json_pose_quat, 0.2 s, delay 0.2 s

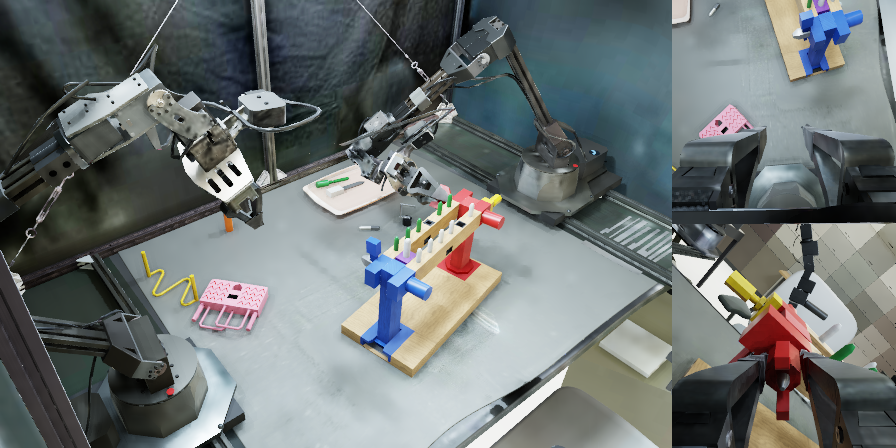R -15 -114 155, -98 -17 -2, -13 68 72, 22. L -11 295 304, -3 -46 -89, -100 9 -1, 29. Camera -573 586 755, 63 -49 -60, -62 -79 0
{"right": {"position": [-0.015, -0.114, 0.155], "rotation": [0.667, 0.334, -0.630, -0.215], "gripper": 0.022}, "left": {"position": [-0.011, 0.295, 0.304], "rotation": [0.171, 0.653, -0.720, 0.162], "gripper": 0.029}}

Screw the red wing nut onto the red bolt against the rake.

{"right": {"rotation": [0.666, 0.337, -0.629, -0.218], "gripper": 0.056}, "left": {"rotation": [0.171, 0.653, -0.720, 0.163]}}
